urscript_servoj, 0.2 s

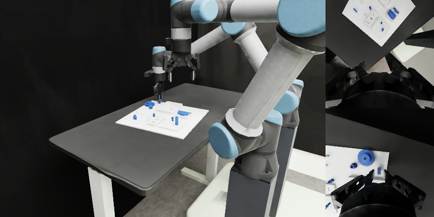R joints -177 -53 84 -121 -90 -11, 687 -85 51, 0 0 -100, 24 -97 0, 32. L joints -203 -116 117 -89 -90 19, 326 254 288, -4 1 -100, -67 -74 2, 85. Camera -154 1055 527, 54 -76 -37, -81 -58 0
servoj([-3.0978, -0.9195, 1.4622, -2.1117, -1.5649, -0.1965]) # right
rq_move(159) # right
servoj([-3.5468, -2.0183, 2.0422, -1.5536, -1.5786, 0.3280]) # left
rq_move(0) # left

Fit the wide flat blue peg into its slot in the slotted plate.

servoj([-3.0984, -0.9143, 1.4701, -2.1247, -1.5654, -0.1973]) # right
